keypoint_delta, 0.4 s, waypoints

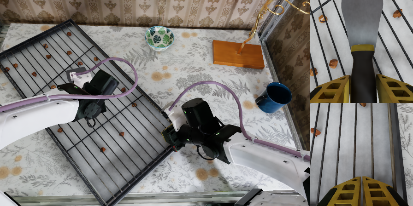R 86 680 263, -52 78 34, 71 18 68, 0. L -182 664 350, -29 82 50, 93 11 36, 30. Camera 727, 6 88 48, 100 -7 0

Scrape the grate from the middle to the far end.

R504509496509509492510510491 L501510498470492495526499516
